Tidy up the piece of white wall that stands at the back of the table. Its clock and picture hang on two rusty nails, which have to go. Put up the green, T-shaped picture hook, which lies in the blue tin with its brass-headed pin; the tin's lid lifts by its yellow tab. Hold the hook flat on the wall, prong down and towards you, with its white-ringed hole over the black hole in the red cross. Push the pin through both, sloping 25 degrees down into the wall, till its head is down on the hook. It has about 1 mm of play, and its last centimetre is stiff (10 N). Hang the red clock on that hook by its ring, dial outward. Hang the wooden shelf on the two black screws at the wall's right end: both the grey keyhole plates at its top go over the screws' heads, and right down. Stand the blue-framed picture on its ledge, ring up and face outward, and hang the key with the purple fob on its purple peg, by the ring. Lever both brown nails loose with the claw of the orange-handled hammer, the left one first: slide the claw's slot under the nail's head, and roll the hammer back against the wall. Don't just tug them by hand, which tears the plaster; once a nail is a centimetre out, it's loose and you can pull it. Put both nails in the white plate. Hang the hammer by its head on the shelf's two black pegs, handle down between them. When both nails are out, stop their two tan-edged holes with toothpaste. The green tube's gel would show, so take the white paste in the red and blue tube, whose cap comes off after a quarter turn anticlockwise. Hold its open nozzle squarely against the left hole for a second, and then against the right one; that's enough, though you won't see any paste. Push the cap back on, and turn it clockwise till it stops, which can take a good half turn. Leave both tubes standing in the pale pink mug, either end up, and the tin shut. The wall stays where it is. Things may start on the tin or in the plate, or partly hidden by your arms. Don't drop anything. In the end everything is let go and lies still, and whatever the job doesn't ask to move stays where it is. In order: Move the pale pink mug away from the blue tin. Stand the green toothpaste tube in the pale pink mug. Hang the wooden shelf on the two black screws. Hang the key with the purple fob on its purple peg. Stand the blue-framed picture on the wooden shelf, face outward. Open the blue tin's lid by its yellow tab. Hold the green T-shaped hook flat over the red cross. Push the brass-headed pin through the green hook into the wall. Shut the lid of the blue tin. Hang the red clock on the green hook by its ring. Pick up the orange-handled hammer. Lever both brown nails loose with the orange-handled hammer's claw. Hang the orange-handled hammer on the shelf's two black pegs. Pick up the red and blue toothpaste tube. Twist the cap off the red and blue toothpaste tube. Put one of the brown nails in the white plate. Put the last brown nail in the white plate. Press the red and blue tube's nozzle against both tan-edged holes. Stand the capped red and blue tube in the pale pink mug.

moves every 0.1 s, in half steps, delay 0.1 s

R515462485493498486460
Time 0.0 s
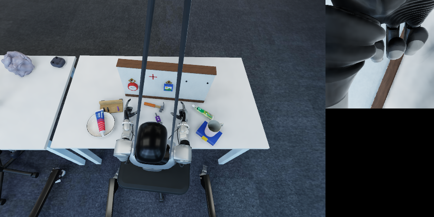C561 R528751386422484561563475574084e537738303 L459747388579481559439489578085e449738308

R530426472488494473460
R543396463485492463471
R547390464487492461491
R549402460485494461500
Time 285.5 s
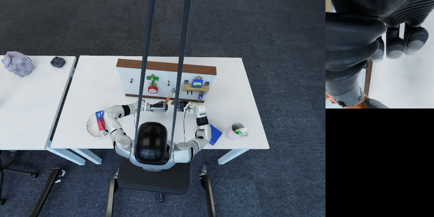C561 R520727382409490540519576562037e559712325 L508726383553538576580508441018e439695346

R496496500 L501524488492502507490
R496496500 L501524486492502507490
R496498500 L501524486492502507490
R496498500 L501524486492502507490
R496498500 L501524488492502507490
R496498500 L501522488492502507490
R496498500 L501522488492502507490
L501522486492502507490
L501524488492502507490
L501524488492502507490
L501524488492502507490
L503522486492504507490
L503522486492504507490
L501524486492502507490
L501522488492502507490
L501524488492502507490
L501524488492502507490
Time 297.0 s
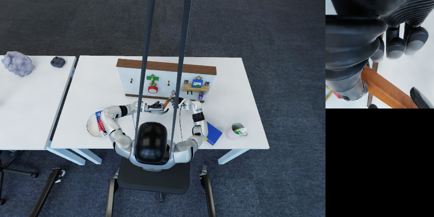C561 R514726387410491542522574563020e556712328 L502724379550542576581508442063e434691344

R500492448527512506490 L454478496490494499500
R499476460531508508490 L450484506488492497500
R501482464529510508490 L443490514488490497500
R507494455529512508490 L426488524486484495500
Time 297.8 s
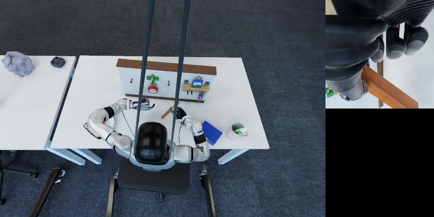C561 R517727370419470550528555579020e558726303 L479719384539552576589498455063e422685333

R505492465533508508490 L415510517482480497500
R507494465533508508490 L415510515482480497500
R507496465533508508490 L415514511482480499500
R507498463533508510490 L414516509482478499500
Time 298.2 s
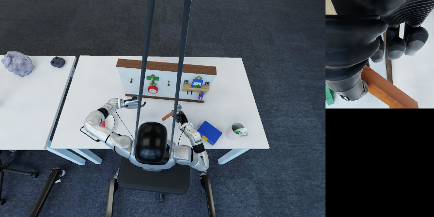C561 R519728365423458549531542585020e556729291 L464720386531559575594493466063e420685329

R505496463533506510490 L414518507482478499500
R507498463533506508490 L414520503482478499500
R511504465531506506490 L411520497482478499500
R513508465529506506490 L411522495482478499500
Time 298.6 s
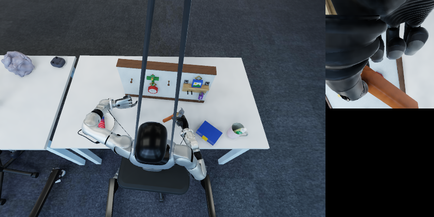C561 R522728360428446543533527590020e551730281 L450723387523566572597490478063e418684326

R518510469526506504490 L411524491482478499500
R522512472524508502490 L413526487482478501500
R526512476522510498490 L412526483482478501500
R529512486514514495490 L414526478482476501500
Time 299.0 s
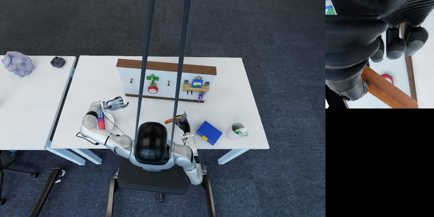C561 R526729356430439537537513592020e547731277 L436727385515573567599489491063e417685324

R532514496505518492490 L414528474482476501500
R530514502499520492490 L416526470482476501500
R529514508493522490490 L417528464482476501500
R523514514487522489490 L419528460482474501500
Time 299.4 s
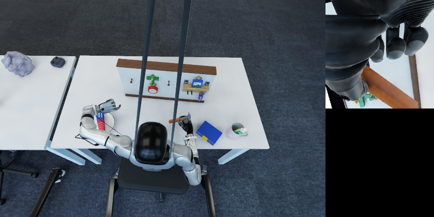C561 R532730357431441543548507587020e546731276 L423731380507579561599488504063e416686322

R519514517483522489490 L420530456482474503500
R515508519481522489490 L428530449482474503500
R513508519481524489490 L431530443480472504500
R511508519481522489490 L435530441480474504500
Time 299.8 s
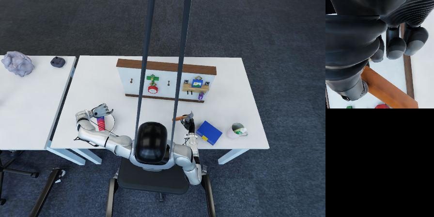C561 R536732361434451557560511579020e547732277 L412736372498585553598491519064e415687319

R509508519481522487490 L449536436480474502500
R509508519479522488490 L458542429480472504500
R507508517479522488490 L467540430482474503500
R508510521477524488490 L480528453488484503500
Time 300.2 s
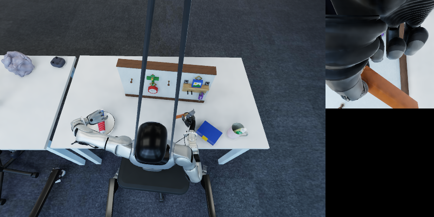C561 R539732366440462570572514568020e548732281 L405742362491590542594494534064e414686315

R510512525475528484490 L486514475494492502500
R510512529475532482490 L487506487496494504500
R510516527472532480490 L487506489496496504500
R510518527472534478490 L487506489496496502500
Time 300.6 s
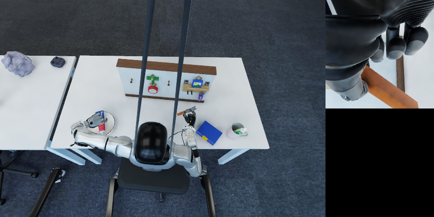C561 R541732373451476584584513553020e547734290 L405743360490591541593494536064e413686314

R512518527472534478490 L489504489
R512518529472534476490 L489506489496496502500
R514520529472532474490 L489506487496496502500
R514524531472532474490 L489506487496496504500
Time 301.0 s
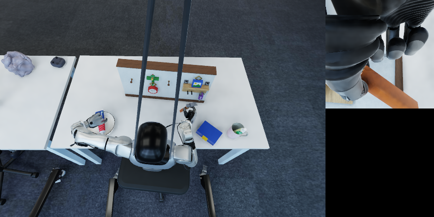C561 R544731380467493594594507534020e543736303 L405743360490590541593494536064e413686314

R514524531474532472490 L489506487496496504500
R513522533476532472490 L487506487494496504500
R510520529478528474490 L487506489494498502500
R508518523480522479490 L487506489494498502500
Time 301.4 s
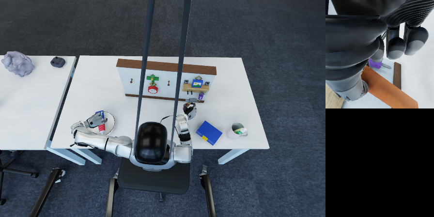C561 R546733387485507599599497515020e538734315 L405743360490591541593494537064e413686313

R505514518485516481490 L489506489e497504490
R503510516489512485490 L489506489e497502488
R503508514491510487490 L491502493
R499506512493508488490 L490494501
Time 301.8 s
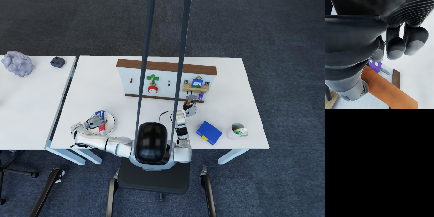C561 R548734390494515599599490507020e535732321 L405744360491591540593493537064e413686313

R499504512495510488490 L489500493498498506500
R501502514495510488490 L487504489496498506500
R499502512495508488490 L489504487496498504500
R498500506497504490490 L489506487496498504500
